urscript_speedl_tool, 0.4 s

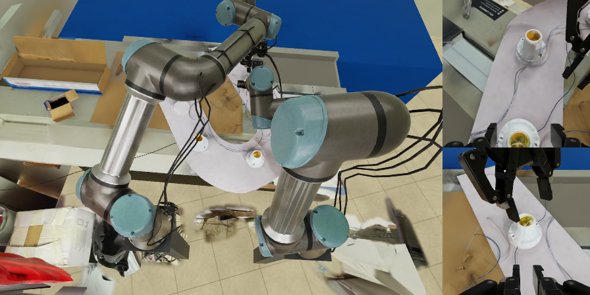R 151 817 711, 5 81 59, 100 -1 -8, 19. L 170 815 818, 25 90 -36, -82 -1 -58, 66. Camera 942, 2 89 46, 100 -2 0

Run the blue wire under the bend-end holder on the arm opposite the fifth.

speedl(in_tool([-0.016, 0.016, -0.054, 0.03, -0.03, -0.01]), a=5) # right
rq_move(203) # right
speedl(in_tool([0.023, 0.001, -0.008, -0.02, 0.01, 0.06]), a=5) # left
rq_move(62) # left
